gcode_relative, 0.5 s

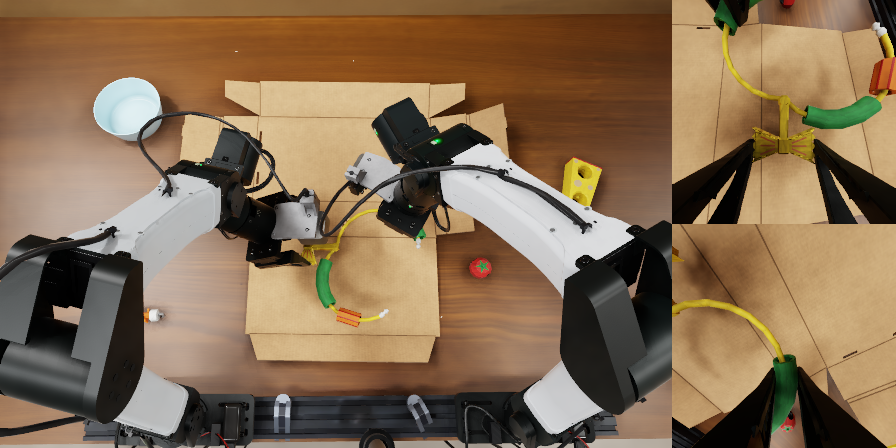R 310 -75 77, 8 9 -99, 86 -51 3, 22. L 262 79 64, -10 -60 -79, -100 7 7, 61. Camera 65 30 788, 30 0 -95, -1 -100 0

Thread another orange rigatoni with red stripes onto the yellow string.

T1 G91 G1 X-9.2 Y-15.8 Z44.0 A-0.1 B0.1 C-2.1 S41.5
T2 G91 G1 X0.0 Y0.8 Z-0.3 A0.3 B-0.1 C0.0 S50.1
